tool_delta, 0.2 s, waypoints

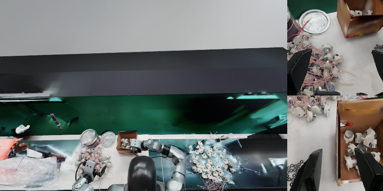R -101 930 310, -79 61 4, 6 1 100, 41. L -291 875 195, 27 59 76, 95 -3 -31, 82. Camera 1072, -1 75 66, 100 2 0

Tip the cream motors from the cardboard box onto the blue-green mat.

R488501512499499499496
